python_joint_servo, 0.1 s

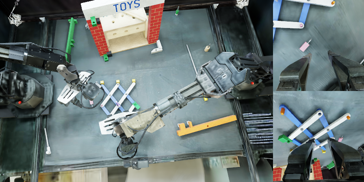R joints 22 45 -36 -22 76 -72, -140 89 67, 31 22 -93, -20 97 16, 26. L joints 1 -12 49 -26 51 48, -63 227 65, -34 -7 -94, -81 53 26, 32. Camera -290 14 818, 32 -2 -95, -8 -100 -1
right.servo_j([0.385, 0.791, -0.631, -0.385, 1.328, -1.262])
right.gripper.move(0.026)
left.servo_j([0.024, -0.210, 0.863, -0.449, 0.893, 0.842])
left.gripper.move(0.032)

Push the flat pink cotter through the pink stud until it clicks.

right.servo_j([0.386, 0.840, -0.708, -0.378, 1.361, -1.472])
right.gripper.move(0.027)
left.servo_j([0.035, -0.186, 0.863, -0.452, 0.881, 1.056])
left.gripper.move(0.039)
